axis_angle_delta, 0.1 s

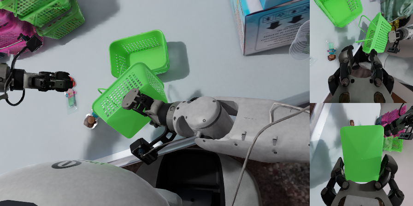R 266 55 233, 19 86 -47, 42 36 83, 111. L 338 257 279, 8 -74 -67, -32 -65 69, 46. Camera 149 -203 878, 20 30 -93, 4 -95 -30

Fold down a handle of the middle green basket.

right position: 1.0 -1.4 0.5; rotation: 0.58 -0.68 0.44 9.2; gripper: 7.0
left position: 1.0 -1.8 1.5; rotation: -0.92 0.37 0.16 9.6; gripper: 4.6
